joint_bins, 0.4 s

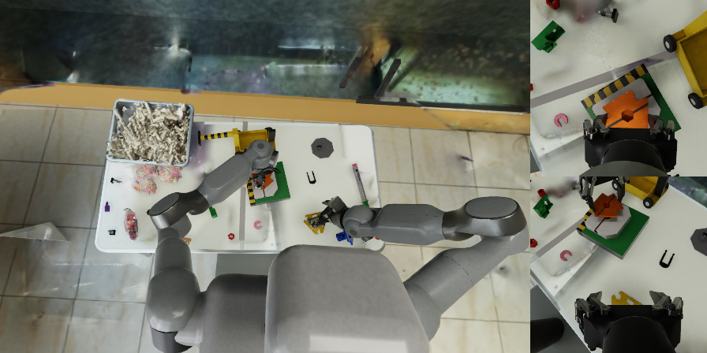R joints 28 37 -114 115 86 -13 20, 356 -154 128, 27 31 -91, 75 -67 0, 89. L joints 16 -72 36 -66 -143 -25 -78, 489 60 84, 0 0 -100, 96 -28 0, 76. Camera 70 47 1388, 32 0 -95, 5 -100 1

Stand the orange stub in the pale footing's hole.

128 128 128 128 128 128 128 255 126 129 133 129 121 129 131 98
